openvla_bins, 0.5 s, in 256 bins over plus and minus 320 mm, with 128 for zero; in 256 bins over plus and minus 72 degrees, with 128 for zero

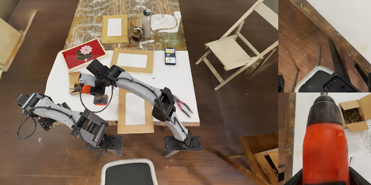R -250 -15 817, -62 30 73, 4 -91 41, 47. L -409 137 789, -6 38 92, 73 -62 30, 98. Camera 933, -2 -46 -89

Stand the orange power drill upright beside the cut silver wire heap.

128 129 131 127 128 128 6 128 128 128 128 128 128 255
